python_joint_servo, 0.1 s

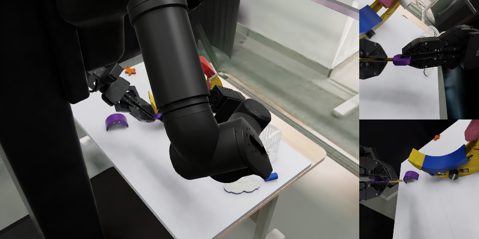R joints 15 -45 23 -106 -145 52 -48, 132 -65 175, -22 77 -60, -51 -62 -60, 11. L joints -11 52 -97 -128 5 31 34, 119 -18 144, 49 -62 -61, -87 -36 -34, 7. Camera -320 -720 898, 45 58 -68, 79 -61 0
right.servo_j([0.268, -0.788, 0.395, -1.847, -2.537, 0.899, -0.842])
right.gripper.move(0.011)
left.servo_j([-0.198, 0.903, -1.693, -2.226, 0.082, 0.541, 0.586])
left.gripper.move(0.007)

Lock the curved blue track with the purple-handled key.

right.gripper.move(0.000)
left.gripper.move(0.025)
